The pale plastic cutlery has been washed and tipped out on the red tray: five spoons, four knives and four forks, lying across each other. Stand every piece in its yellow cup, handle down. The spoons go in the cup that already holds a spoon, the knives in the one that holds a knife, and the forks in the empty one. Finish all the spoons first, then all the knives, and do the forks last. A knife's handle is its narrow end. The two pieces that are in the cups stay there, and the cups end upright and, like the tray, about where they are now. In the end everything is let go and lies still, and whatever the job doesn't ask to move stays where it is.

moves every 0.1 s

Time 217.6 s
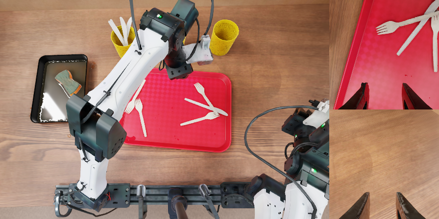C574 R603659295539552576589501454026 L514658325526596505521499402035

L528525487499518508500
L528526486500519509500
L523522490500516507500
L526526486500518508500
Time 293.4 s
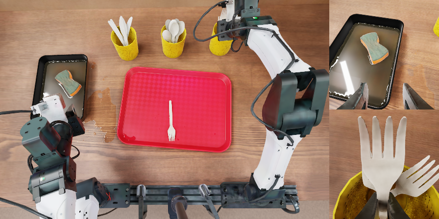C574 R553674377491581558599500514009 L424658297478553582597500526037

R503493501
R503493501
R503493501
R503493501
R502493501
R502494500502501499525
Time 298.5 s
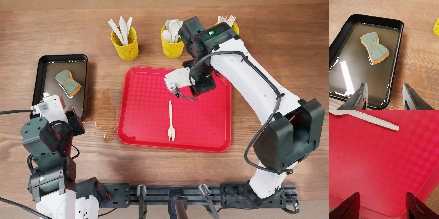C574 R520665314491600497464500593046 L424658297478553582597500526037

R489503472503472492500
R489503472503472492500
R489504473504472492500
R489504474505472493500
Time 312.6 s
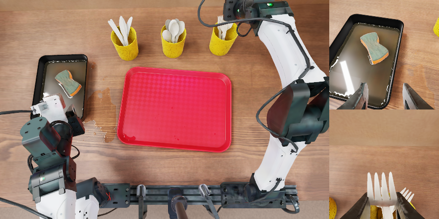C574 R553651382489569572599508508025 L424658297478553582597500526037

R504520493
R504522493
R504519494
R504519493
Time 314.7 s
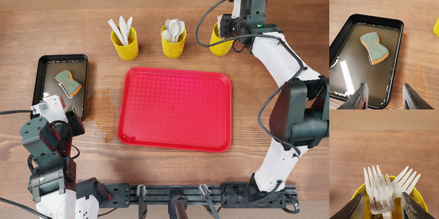C574 R554665379491570571600507506037 L424658297478553582597500526037

R503501499
hold
hold
hold
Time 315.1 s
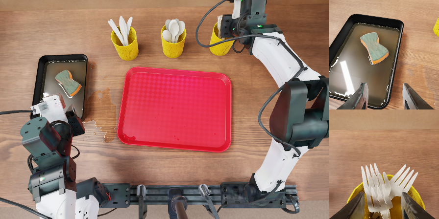C574 R555665378492570571600506506037 L424658297478553582597500526037

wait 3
R499496497
R500491495
R501484491
R501480488
R501477483
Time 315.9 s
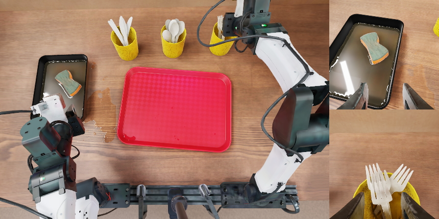C574 R555659376492569572600507505037 L424658297478553582597500526037

R502476481500499499500
R503478475
R503481471499500498500
R504486466498500497500
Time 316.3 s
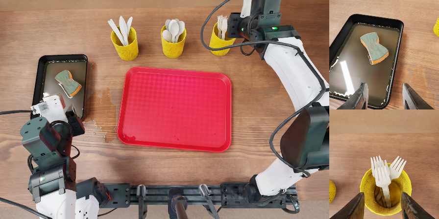C574 R556650367492568573600506505037 L424658297478553582597500526037

R505489464498500497500
R505491461498500496500
R504493463498499496500
R502497474498499496500
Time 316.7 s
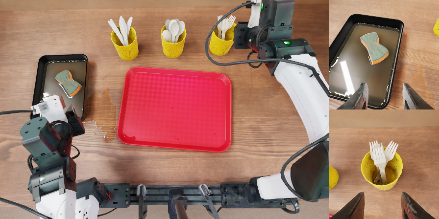C574 R558645356494568573600505503037 L424658297478553582597500526037

R500499478498499497500
R500503480497498496500
R500504479497498497500
R500501483498498497500
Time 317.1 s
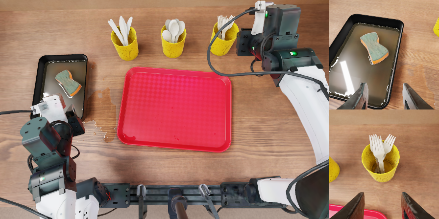C574 R559642348495567574600503503037 L424658297478553582597500526037

R499502486497498497500
R499504489497498497500
R498506490497498497500
R498506490497498497500
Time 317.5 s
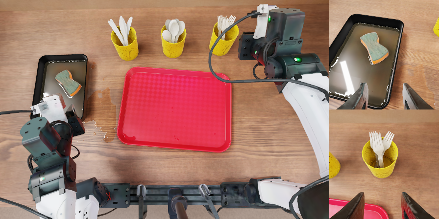C574 R559640344496567574600503503037 L424658297478553582597500526037

R498505490497498497500
R499505491497498497500
R499506493497498497500
R498507496497498497500
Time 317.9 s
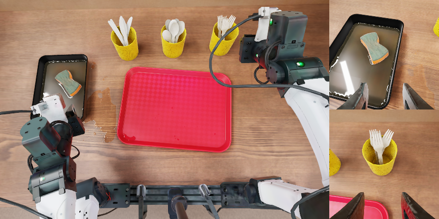C574 R559639342496567574600502503037 L424658297478553582597500526037

R498509498497498498500
R498509499497498498500
R498509499497498498500
R498507499497498498500
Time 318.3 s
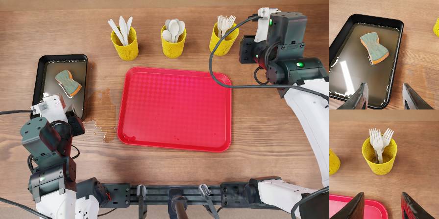C574 R559639342497567574600501503037 L424658297478553582597500526037

R498507499497499498500
R498506501
R499504502
R500504502
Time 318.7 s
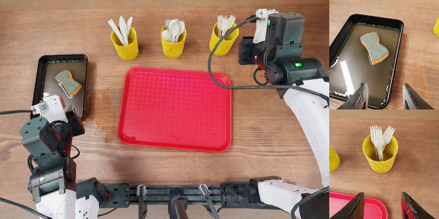C574 R559640341497569573600500504037 L424658297478553582597500526036

R500504502
R500503502
R500501502
hold
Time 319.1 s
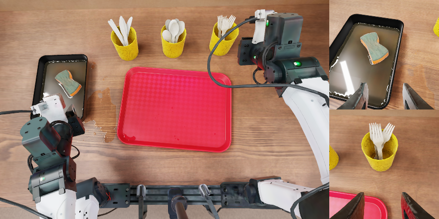C574 R559642341497570572600500504037 L424658297478553582597500526036

R500498501
R500497501
R500497501
R500497501
R500497501
R500497501
R500497501
R500498501
hold
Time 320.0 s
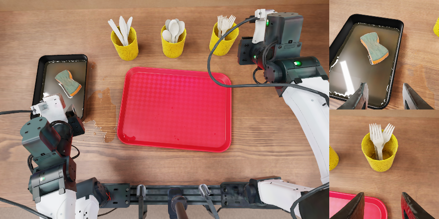C574 R559641341497570572600500504037 L424658297478553582597500526036

hold
hold
hold
hold
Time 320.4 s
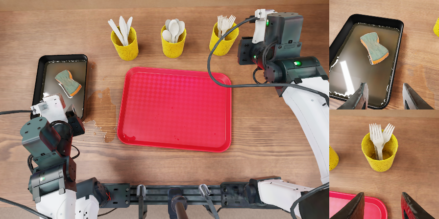C574 R559641341497570572600500504037 L424658297478553582597500526036

hold
hold
hold
hold
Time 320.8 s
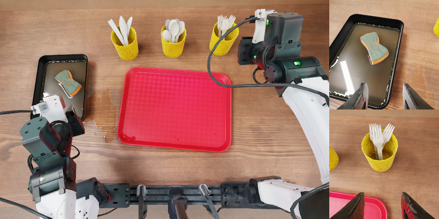C574 R559641341497570572600500504037 L424658297478553582597500526036

hold
hold
hold
hold
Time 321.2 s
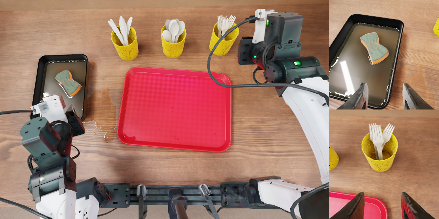C574 R559641341497570572600500504037 L424658297478553582597500526036

done
